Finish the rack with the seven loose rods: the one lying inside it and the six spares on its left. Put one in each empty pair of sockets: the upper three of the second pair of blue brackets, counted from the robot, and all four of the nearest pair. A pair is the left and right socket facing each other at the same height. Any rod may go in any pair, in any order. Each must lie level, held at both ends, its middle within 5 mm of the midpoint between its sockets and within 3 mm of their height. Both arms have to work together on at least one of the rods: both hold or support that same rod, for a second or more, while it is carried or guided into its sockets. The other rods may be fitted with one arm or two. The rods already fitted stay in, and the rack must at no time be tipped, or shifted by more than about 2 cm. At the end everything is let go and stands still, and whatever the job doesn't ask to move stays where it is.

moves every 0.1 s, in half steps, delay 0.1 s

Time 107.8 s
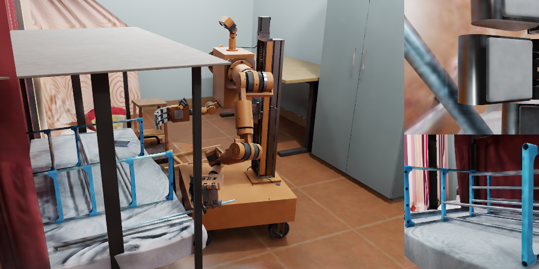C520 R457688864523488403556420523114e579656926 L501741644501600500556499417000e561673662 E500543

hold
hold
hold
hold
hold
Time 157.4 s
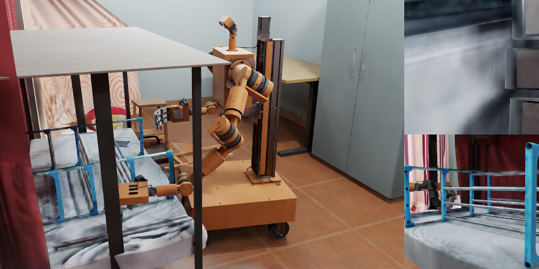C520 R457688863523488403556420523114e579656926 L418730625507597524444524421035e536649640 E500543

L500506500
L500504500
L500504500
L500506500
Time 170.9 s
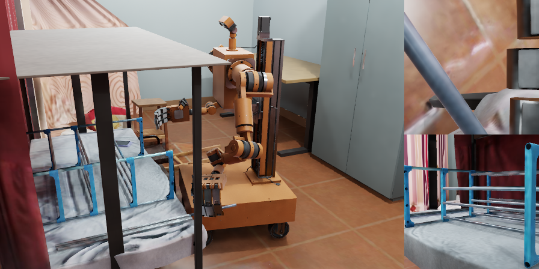C520 R457688864523488403556420523114e579656926 L504737637500600500556500417035e560668654 E500543

L500504500
L500504498e512506510
L500506498e512508510
L502506500
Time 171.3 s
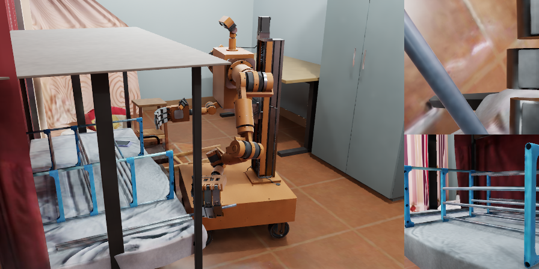C520 R457688864523488403556420523114e579656926 L504738637500600500556500417035e562669655 E500543

L502504502
L500504498
L500504498
L500504500
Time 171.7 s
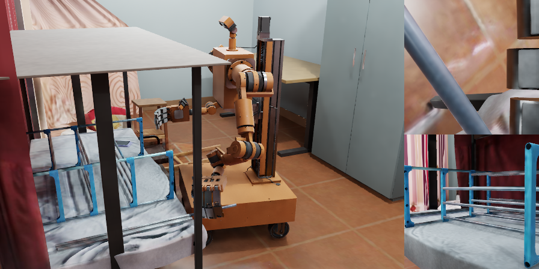C520 R457688864523488403556420523114e579656926 L504739637500600500556500417035e562669656 E500543

L500504500
L500502500500498500468
L500500500500498500468
hold
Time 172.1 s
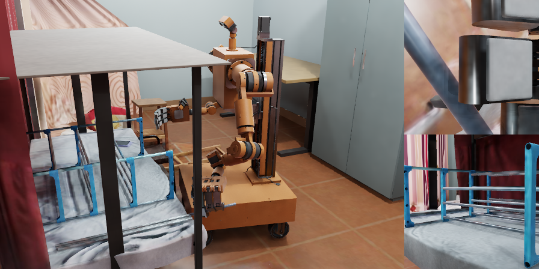C520 R457688864523488403556420523114e579656926 L504740638500600501556501417000e562669656 E500543

hold
hold
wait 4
L500480500
L500460500
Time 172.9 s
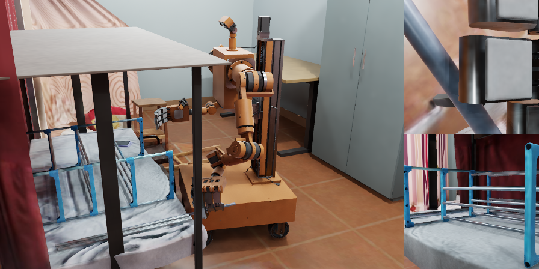C520 R457688864523488403556420523114e579656926 L504739638500600501557501418000e562669656 E500543

L500434498497500508500
L498414498493502515500
L498448500496500509500
L498488500e512502502
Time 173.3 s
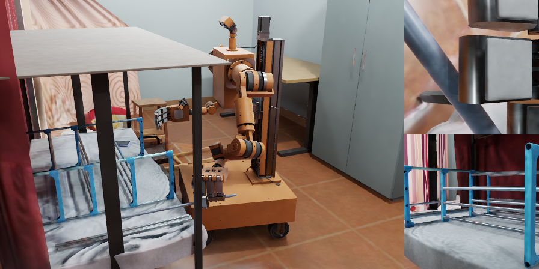C520 R457688864523488403556420523114e579656926 L504726637495600498557501418000e563666651 E500543

Le513504506
hold
hold
hold
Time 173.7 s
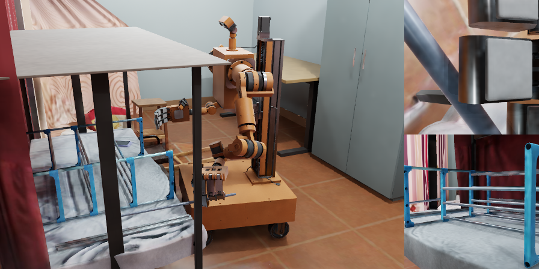C520 R457688864523488403556420523114e579656926 L504725637495600497557501418000e564666651 E500543

hold
L499496496497504504500e507498497
L490484488494510513500e516494491
L480466478490516523500e528486483
L474448475487526528500e537478474
L469432482484536534500e545468468
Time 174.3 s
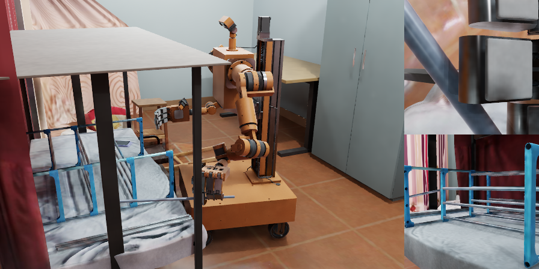C520 R457688864523488403556420523114e579656926 L501720634481598494548504413000e568663648 E500543

L464420495483544538500e547462464
L466416518485554536500e548454462
L474414544490560535500e546448462
L483418568493564529500e541446463
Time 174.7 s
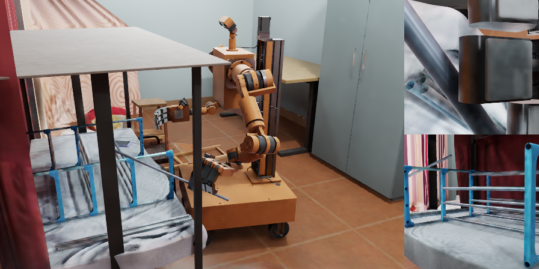C520 R457688864523488403556420523114e579656926 L493702636452587497512504401000e577655641 E500543

L494430586496568524500e535444464
L507442595499566516500e528446469
L519454593502560511500e522450471
L525466584503550507500e514458478
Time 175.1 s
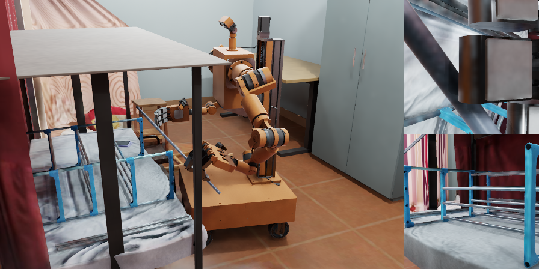C520 R457688864523488403556420523114e579656926 L492688655442578524463501407000e584644634 E500543

L523478565502538502500e509470485
L515488537502522500500e504482491
L508498514500508500500e500494498
hold
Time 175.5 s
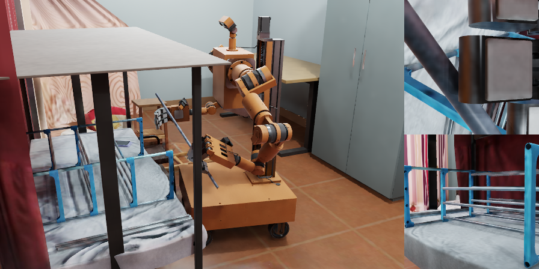C520 R457688864523488403556420523114e579656926 L496683666448576539443502418000e586638631 E500543

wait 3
L498502502e500504502
L495508507500496498500e501512506
L491514517499492496500e501524514
L486520530497490495500e502534523
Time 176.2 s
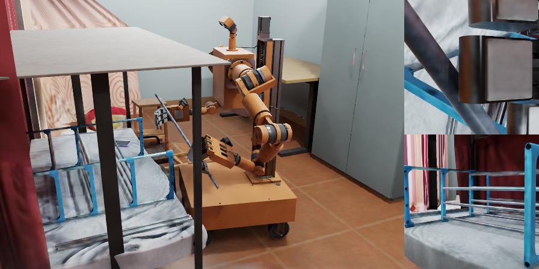C520 R457688864523488403556420523114e579656926 L495685667448577537444502417000e586639632 E500543

L483522539497488493500e499544528
L476522551499486494500e496550534
L473522560497486493500e492558543
L469518570498488491500e489558547
